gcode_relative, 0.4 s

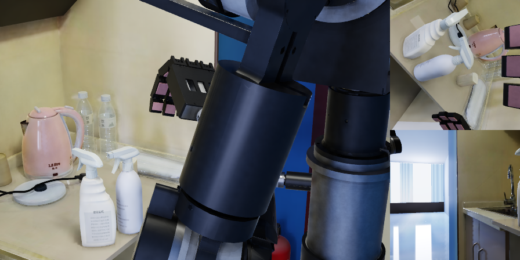R 427 -142 144, 37 54 75, 49 57 -66, 100, tips -33 87 166, 24 194 215, 20 221 190, 20 239 159. L 398 43 359, 10 -93 -34, -99 -6 -14, 61, tips -24 -97 158, -22 -159 171, -29 -182 148, -28 -200 120. Base. Camera -267 981 757, 54 -77 -34, -82 -58 0

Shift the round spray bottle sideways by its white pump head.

T1 G91 G1 X0.0 Y0.0 Z0.0 A0.0 B0.0 C0.0 S99.9
T2 G91 G1 X0.0 Y0.0 Z0.0 A0.0 B0.0 C0.0 S59.9
M100 (base) 15.2 12.6 -0.8
